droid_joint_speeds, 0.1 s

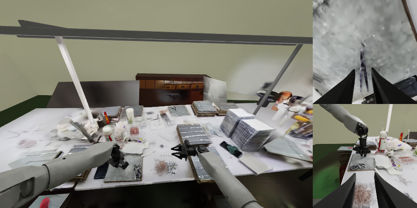R joints -20 -24 24 67 -29 12 79, 585 -82 169, 0 100 -1, 100 0 -1, 35. L joints 55 51 -89 -77 -19 -2 59, 568 324 22, 0 0 -100, -83 56 -1, 32. Torso joints -206. Base. Camera 150 57 828, 86 -2 -52, -1 -100 2

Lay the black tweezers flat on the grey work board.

[0.00, 0.00, 0.00, 0.00, 0.00, 0.00, 0.00, 0.60, 0.00, 0.00, 0.00, 0.00, 0.00, 0.00, 0.03, 0.65, 0.000, 0.000, 0.000, 0.00]
